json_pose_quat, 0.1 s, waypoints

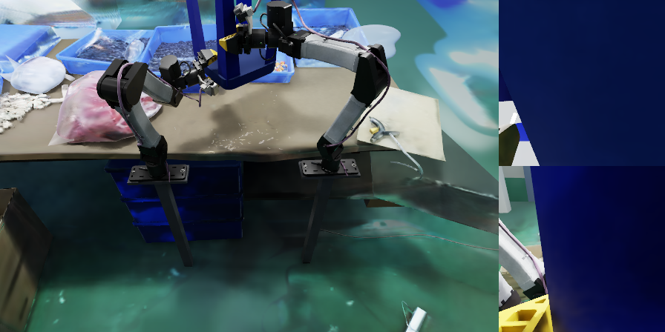R 203 50 1105, 16 99 -6, 99 -16 5, 36. L 286 80 966, 39 -91 14, 24 -4 -97, 94. Camera -757 -6 1520, 69 -1 -72, -3 -100 -1
{"right": {"position": [0.203, 0.050, 1.105], "rotation": [0.431, -0.542, -0.485, -0.535], "gripper": 0.036}, "left": {"position": [0.286, 0.080, 0.966], "rotation": [0.228, -0.064, 0.654, -0.718], "gripper": 0.094}}

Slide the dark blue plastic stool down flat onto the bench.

{"right": {"position": [0.193, 0.045, 1.119], "rotation": [0.425, -0.503, -0.507, -0.556], "gripper": 0.000}, "left": {"position": [0.285, 0.079, 0.935], "rotation": [0.170, -0.114, 0.668, -0.715]}}
